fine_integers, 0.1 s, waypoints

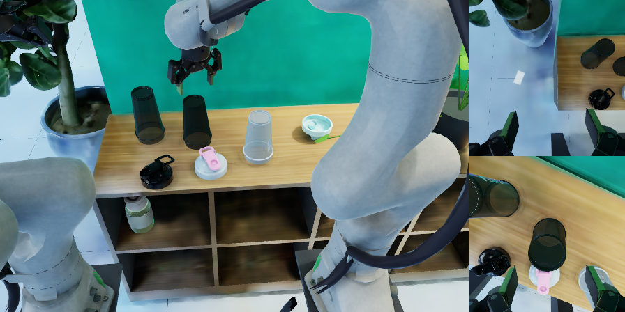R 500 19 491, 13 7 -99, 43 -90 -1, 88. L 350 366 691, 50 1 -86, 3 -100 1, 88. Camera -427 -18 1092, 73 -6 -68, -8 -100 0
50048,1901,49057,-30153,-6792,-2246,8759,35007,36647,69100,-30305,-516,-8194,8760

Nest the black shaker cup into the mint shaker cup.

50192,2055,49210,-30238,-6696,-2286,8760,35008,36648,69102,-30304,-516,-8194,8760
